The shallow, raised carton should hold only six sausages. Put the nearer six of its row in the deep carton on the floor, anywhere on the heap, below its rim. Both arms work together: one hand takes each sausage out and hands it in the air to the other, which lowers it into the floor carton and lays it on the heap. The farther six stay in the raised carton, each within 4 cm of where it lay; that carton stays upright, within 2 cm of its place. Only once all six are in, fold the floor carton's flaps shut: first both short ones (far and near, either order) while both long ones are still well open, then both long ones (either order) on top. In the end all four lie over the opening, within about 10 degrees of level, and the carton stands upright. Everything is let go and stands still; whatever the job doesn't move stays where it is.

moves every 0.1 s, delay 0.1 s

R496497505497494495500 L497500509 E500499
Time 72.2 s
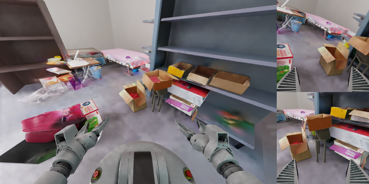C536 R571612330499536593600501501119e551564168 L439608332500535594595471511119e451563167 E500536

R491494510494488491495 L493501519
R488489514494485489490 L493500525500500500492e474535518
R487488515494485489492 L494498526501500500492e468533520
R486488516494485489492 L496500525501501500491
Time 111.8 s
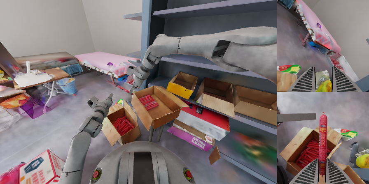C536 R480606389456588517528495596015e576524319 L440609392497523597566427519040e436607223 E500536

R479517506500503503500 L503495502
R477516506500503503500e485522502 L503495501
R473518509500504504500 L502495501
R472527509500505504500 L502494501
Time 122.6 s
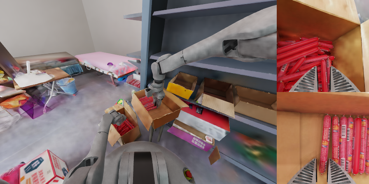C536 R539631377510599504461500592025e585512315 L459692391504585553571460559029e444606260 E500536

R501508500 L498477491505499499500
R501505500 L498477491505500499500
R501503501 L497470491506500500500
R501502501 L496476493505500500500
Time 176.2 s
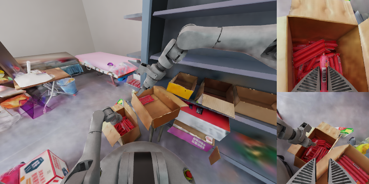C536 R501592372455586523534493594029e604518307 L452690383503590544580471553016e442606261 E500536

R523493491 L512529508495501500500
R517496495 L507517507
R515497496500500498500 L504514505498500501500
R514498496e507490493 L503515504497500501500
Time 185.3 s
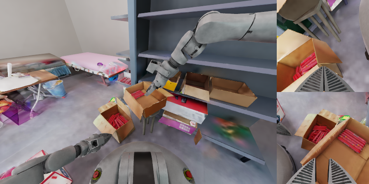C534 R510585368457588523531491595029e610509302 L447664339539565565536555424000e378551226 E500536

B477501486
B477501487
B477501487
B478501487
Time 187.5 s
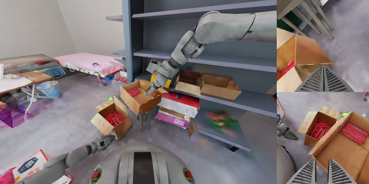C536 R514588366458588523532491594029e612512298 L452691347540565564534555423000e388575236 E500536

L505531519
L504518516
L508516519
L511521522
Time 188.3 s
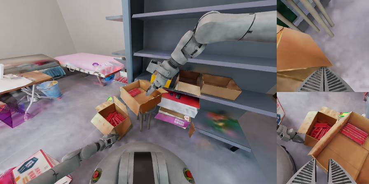C536 R514588366458588523532491594029e612512298 L458705358540565564535554423000e397587245 E500536

L529466498493491492500
L523462491491490489500
L517463489490489488500e497497473
L510464491490488489500e499498476
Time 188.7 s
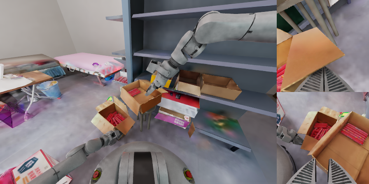C536 R514588366458588523532491594029e612512298 L466690359540567563552540425000e396587239 E500536

L509465492489487488500
L502463500489488488500
L497459507490489488500
L489462515491491490500
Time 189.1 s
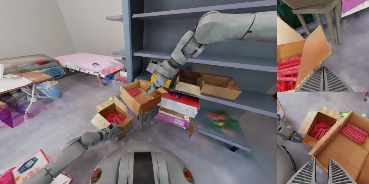C536 R514588366458588523532491594029e612512298 L465674360540569561571519432000e395586234 E500536

L484466520493492492500
L479474526496494495500
L479482526497497497500
L480489522498498498500
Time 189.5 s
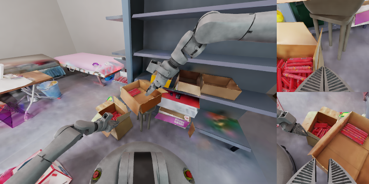C536 R514588366458588523532491594029e612512298 L457665369541570559577508437000e394584238 E500536

L477495524
L476503524
L478503524
L478508522
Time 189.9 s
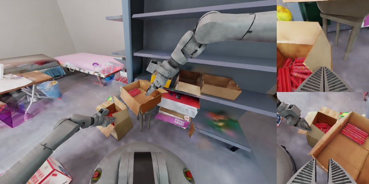C536 R514588366458588523532491594029e612512298 L448665377540570558578507438000e393583245 E500536

L477515521
L477516518
L483521517
L489528516
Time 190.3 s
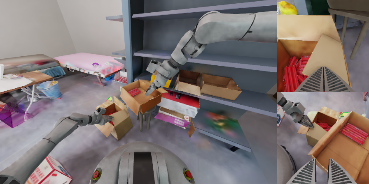C536 R514588366458588523532491594029e612512298 L441671383540570559578507438000e394583251 E500536

L495521512
L499508507
L501504502
L502498500
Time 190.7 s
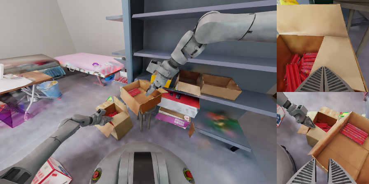C536 R514588366458588523532491594029e612512298 L438679387540570559578508438000e396584255 E500536

L502490500
L500470508
L499456514
L499467512
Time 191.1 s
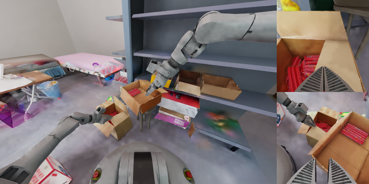C536 R514588366458588523532491594029e612512298 L438669390540570559578508438000e395583256 E500536

L501487504
L502500498
L502500498
L502500499
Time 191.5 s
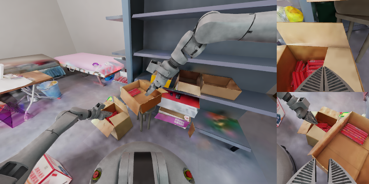C536 R514588366458588523532491594029e612512298 L438665391540570559578508438000e393581257 E500536

L502500498
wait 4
B502504500
B506506501
B510509502
B514512503
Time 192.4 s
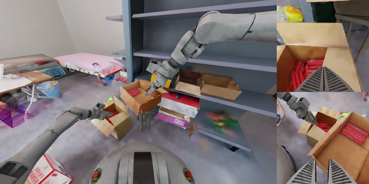C536 R514588367458588523532491594029e612512299 L438665392540570559578508438000e393581258 E500536

B516513503
B517514503
B517514503
B517514503
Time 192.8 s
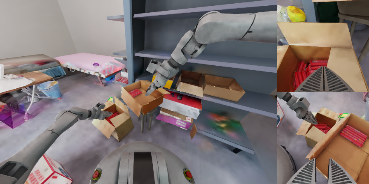C536 R515589368457588523531491595029e614513301 L439667392540570559579507439000e395582257 E500536

B517514503
B517514503
B517514504
B517514504
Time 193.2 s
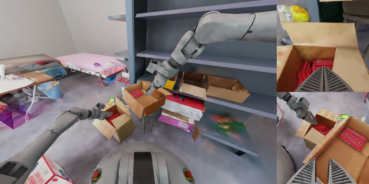C536 R514588366457588523531491595029e613512299 L438665390540570559579507439000e395581255 E500536

B517514503
B517514503
B517514503
B517514503
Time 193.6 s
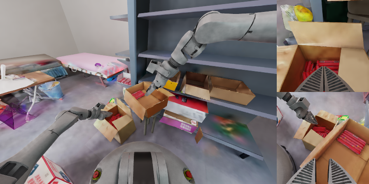C535 R514590371458588523532491594029e613514302 L439668395540570559578507438000e394583261 E500536

B517514503
B517514504
B517514504
B517514503
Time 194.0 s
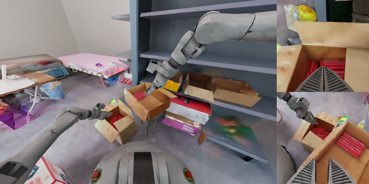C536 R512588372457588523531491595029e611512304 L436666396540570559578507438000e393581261 E500536

B517514503
B517514503
B516514503
B516514503
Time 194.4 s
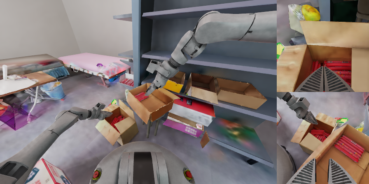C536 R513588367457588523531491594029e611512300 L437666391540570559578507438000e393581257 E500536

B517514503
B517514504
B513511503
B509509502
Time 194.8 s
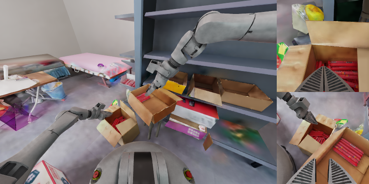C536 R513587368458588523532491594029e612511299 L437665392540570559578507438000e393580258 E500536

B506506501
B503504500
hold
hold
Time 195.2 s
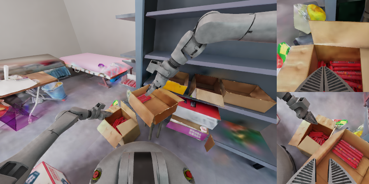C535 R513586368458588523532491594029e611509300 L437663393540570559578507438000e392578258 E500536

hold
L485499498501499503500
L470497495503498506500
L461496494504497507500
L474499495503499505500
L474499496503499506500
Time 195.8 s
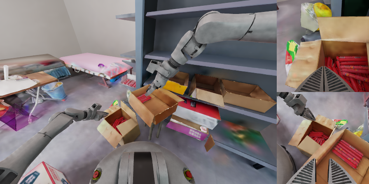C535 R513586368458588523532491594029e611509300 L426662390534571562579514440000e389576253 E500536

L467496497505498507500
L462496495505497508500
L475500495503499505500
L477508500502499504500
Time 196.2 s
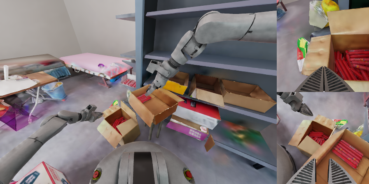C535 R513586368458588523532491594029e611509300 L415661389527570566579523444000e388575249 E500536

L470514506503499505500
L466517508504498506500
L474520513503499503500
L483526516
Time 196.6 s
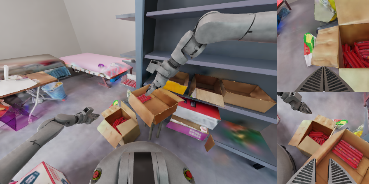C535 R513586368458588523532491594029e611509300 L404668390522570569579529445000e388575250 E500536

L486526520
L491514517
L497514519
L500523521
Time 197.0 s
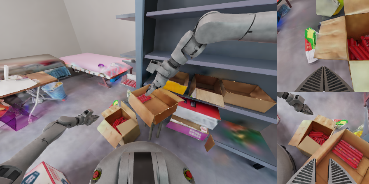C535 R513586368458588523532491594029e611509300 L399678395521569569579529446000e392578259 E500536

L502523522
L508518526
L514519528
L513512525
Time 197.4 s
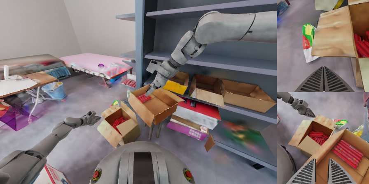C535 R513586368458588523532491594029e611509300 L400690401521570568578529445000e399579273 E500536

L512503523
L510501520
L507488516e501500501
L505480513e489508478
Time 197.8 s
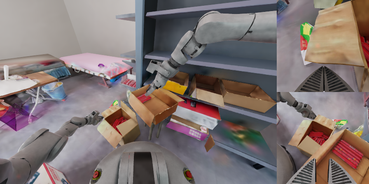C535 R513586368458588523532491594029e611509300 L404693408521569569579530446000e406577286 E500536

L500481500
L500468496
L502452496
L513451486
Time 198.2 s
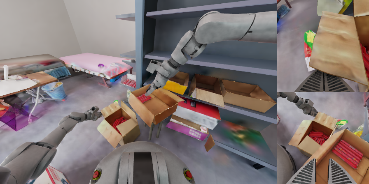C535 R513586368458588523532491594029e611509300 L405677410522568570579530446000e399580273 E500536

L522456478
L527472473
L526485473e490499469
L527490473e493500473
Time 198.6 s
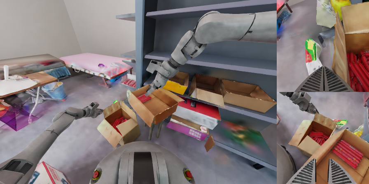C535 R513586368458588523532491594029e611509300 L414664401522568570579530446000e394580258 E500536

L517493483
L518501483
L522504479
L529507474
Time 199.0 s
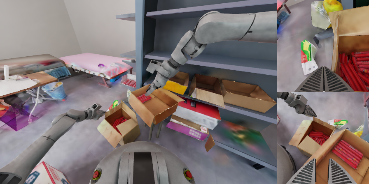C535 R513586368458588523532491594029e611509300 L422662394521569570578531446000e393581251 E500536

L519505483
L517511486
L520516485
L524519483
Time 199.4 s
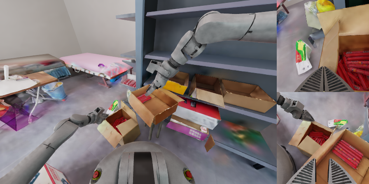C535 R513586368458588523532491594029e611509300 L429665388522569570578530446000e394583246 E500536

L520524489
L517529495
L511521499
L503508502
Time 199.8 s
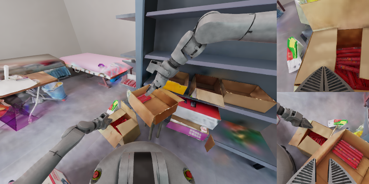C535 R513586368458588523532491594029e611509300 L437677383522569568579529445000e398587244 E500536

L499495504
L499488503
L498467502
L499452500
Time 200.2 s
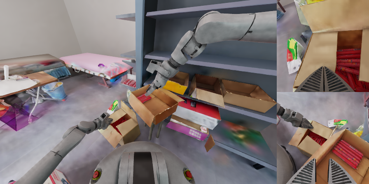C535 R513586368458588523532491594029e611509300 L437673384522569569579530446000e398587244 E500536

L500467500
L500490499
hold
hold
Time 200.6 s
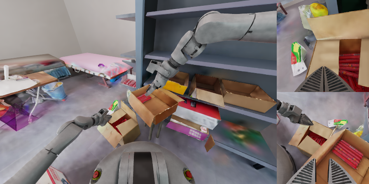C535 R513586368458588523532491594029e611509300 L437663384522569569578530446000e396585244 E500536

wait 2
L507488518499500500500
L513476535497500500500
L514464549498500500500
L513461552499499500500
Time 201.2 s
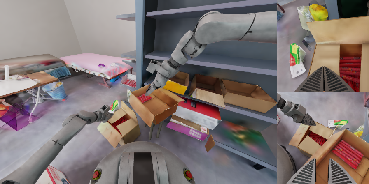C535 R513586368458588523532491594029e611509300 L442657393522572566578527444000e397584255 E500536

L514462551498499500500
L516462551498500500500
L515469548
L515477542500499500500
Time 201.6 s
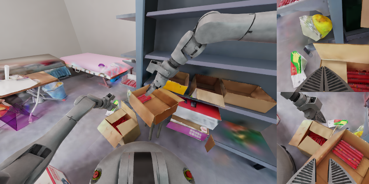C535 R513586368458588523532491594029e611509300 L448646410522574563578525443000e401580276 E500536

L517484535
L521490534
L524498532
L526501531
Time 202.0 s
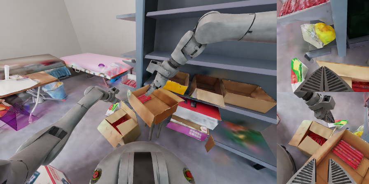C535 R513586368458588523532491594029e611509300 L455645420522575562579524443000e407577288 E500536

L524508529
L522516525
L516514517
L510511512
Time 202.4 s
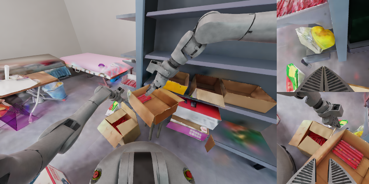C535 R513586368458588523532491594029e611509300 L464651429522575562579524443000e416576296 E500536

L506513510
L500510503
L495503497
L483499487
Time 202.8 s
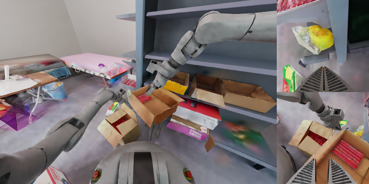C535 R513586368458588523532491594029e611509300 L465655430523575563579524443000e417577296 E500536

L474499478
L480502482
L480508481
L477509477
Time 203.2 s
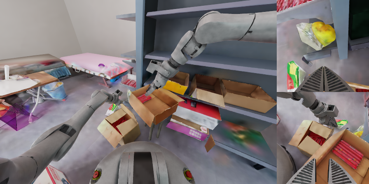C535 R513586368458588523532491594029e611509300 L458654425522574564579525443000e412579290 E500536

L476510477
L481519478
L485525479
L489524482
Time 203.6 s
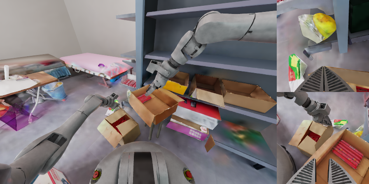C535 R513586368458588523532491594029e611509300 L449660416522574563579525443000e406581280 E500536

L490523480
L491523477
L493520480
L495523481
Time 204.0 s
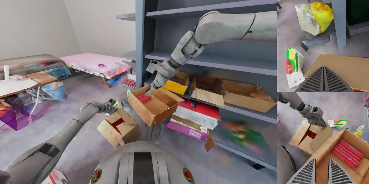C535 R513586368458588523532491594029e611509300 L446667409522575563579525443000e404584274 E500536

L494525481
L496520486
L498512494
L500506500
